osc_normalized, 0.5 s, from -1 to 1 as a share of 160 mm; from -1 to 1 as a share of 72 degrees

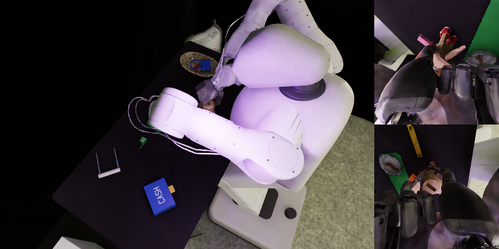R 314 -55 171, 9 -37 -92, -79 -59 16, 69, tips -57 -56 202, -59 -145 201, -25 -77 96, -5 -81 91, 14 -87 80. L 396 18 94, -21 -15 -96, 56 -83 1, 55, tips -48 64 200, -48 131 199, -22 72 103, -2 75 100, 16 82 87. Camera 62 534 1045, 27 -43 -86, -85 -53 0

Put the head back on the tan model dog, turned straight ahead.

[0.027, 0.014, -0.001, -0.009, -0.002, 0.356, -0.13, 0.000, 0.000, 0.000, 0.000, 0.000, 0.000, 0.000, 0.000, 0.000, 0.000, 0.000, 0.000, 0.000, 0.000, 0.000, 0.000, 0.000, 0.000, 0.000, 0.000, 0.000, 0.16, 0.000, 0.000, 0.000, 0.000, 0.000, 0.000, 0.000, 0.000, 0.000, 0.000, 0.000, 0.000, 0.000, 0.000, 0.000]
